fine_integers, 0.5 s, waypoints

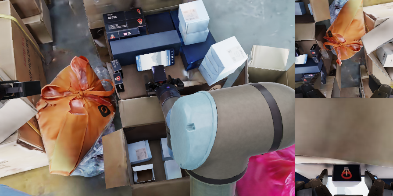R 569 -57 358, 79 9 -60, -11 99 0, 70. L 375 301 729, 49 -1 -87, 1 100 -1, 88. Camera 119 32 1200, 41 -3 -91, -8 -100 0
56930,-5678,35790,-1197,22138,632,7017,37509,30062,72853,100,26257,-171,8756

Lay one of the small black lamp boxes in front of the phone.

51616,-6299,44263,-1186,22138,638,6999,37518,30042,72866,91,26254,-174,8737
